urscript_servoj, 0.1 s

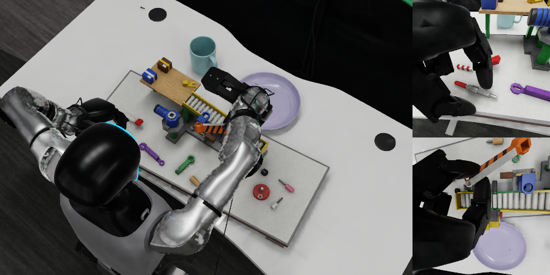R joints -105 -25 128 42 73 21 30, 343 -34 203, -61 30 -73, 79 31 -53, 7, tips -8 78 128, -6 95 127, -48 45 62. L joints -48 83 -109 0 -20 -12 38, 215 230 77, -10 -29 -95, -94 33 0, 28, tips 5 -70 131, 6 -103 130, -40 -46 63. Camera -286 -384 1383, 42 27 -86, 55 -84 0
servoj([-1.8336, -0.4282, 2.2255, 0.7404, 1.2743, 0.3712, 0.5219]) # right
rq_move(237) # right
set_thumb([-0.008, 0.078, 0.128]) # right
set_index([-0.006, 0.095, 0.127]) # right
set_middle([-0.048, 0.045, 0.062]) # right
servoj([-0.8434, 1.4464, -1.9053, 0.0041, -0.3531, -0.2074, 0.6679]) # left
rq_move(183) # left
set_thumb([0.005, -0.070, 0.131]) # left
set_index([0.006, -0.103, 0.130]) # left
set_middle([-0.040, -0.046, 0.063]) # left

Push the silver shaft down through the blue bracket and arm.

rq_move(255) # right
servoj([-0.8361, 1.4480, -1.9067, -0.0025, -0.3552, -0.2082, 0.6665]) # left
rq_move(188) # left
set_index([0.006, -0.102, 0.130]) # left
